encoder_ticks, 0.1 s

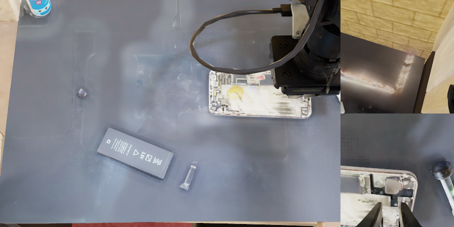R joints -8 92 51 -50 -1 9, 250 -263 23, -1 2 -100, -29 -96 -2, 17. L joints 18 52 64 -49 14 9, 273 279 292, 81 1 -59, 3 -100 2, 98. Camera 32 -5 700, 33 -12 -94, -32 -95 1
1957,3095,2631,1482,2035,2148,17,2258,2641,2776,1490,2211,2153,98

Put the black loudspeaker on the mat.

1955,3101,2620,1499,2035,2144,16,2258,2641,2776,1490,2211,2153,98
